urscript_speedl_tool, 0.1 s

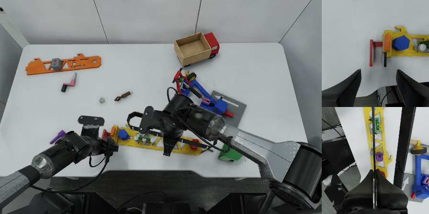R 19 689 203, -5 100 3, 24 -2 97, 3. L -214 760 192, 4 97 26, 99 -1 -12, 63. Camera 847, -2 92 40, 100 2 0

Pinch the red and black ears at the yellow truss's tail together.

speedl(in_tool([0.039, -0.013, 0.047, 0.01, -0.13, -0.12]), a=5) # right
rq_move(255) # right
speedl(in_tool([0.000, 0.000, 0.000, 0.00, 0.00, 0.00]), a=5) # left
rq_move(97) # left
